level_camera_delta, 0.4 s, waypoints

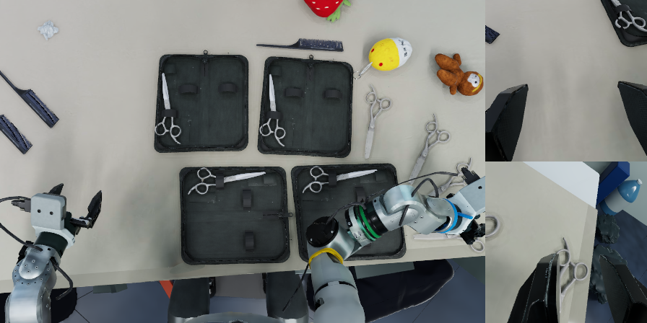R 469 760 38, 86 51 -3, 27 -50 -82, 35. L -292 754 89, 14 54 83, 99 0 -17, 70. Camera 845, 2 98 19, 100 -2 0

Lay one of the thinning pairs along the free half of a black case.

R491514493514532540500 L500500500500500500501
